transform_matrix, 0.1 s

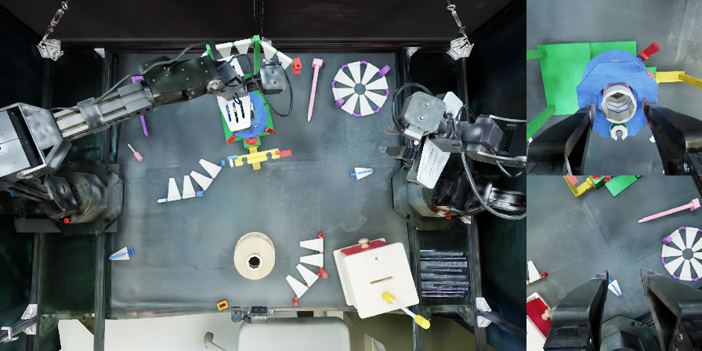R 93 -241 301, 22 47 -85, 92 -40 1, 30. L 206 33 157, 5 -27 -96, -98 -19 0, 47. Camera -20 6 857, 9 -2 -100, -1 -100 2
right matrix: 0.338 0.916 0.215 0.093 0.785 -0.400 0.473 -0.241 0.520 0.009 -0.854 0.301; gripper: 0.030
left matrix: 0.185 -0.981 0.053 0.206 -0.945 -0.192 -0.266 0.033 0.271 -0.001 -0.963 0.157; gripper: 0.047

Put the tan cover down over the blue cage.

right matrix: 0.339 0.916 0.214 0.093 0.785 -0.401 0.472 -0.241 0.519 0.008 -0.855 0.301
left matrix: 0.174 -0.983 0.051 0.199 -0.948 -0.181 -0.264 0.039 0.268 -0.002 -0.963 0.186; gripper: 0.048
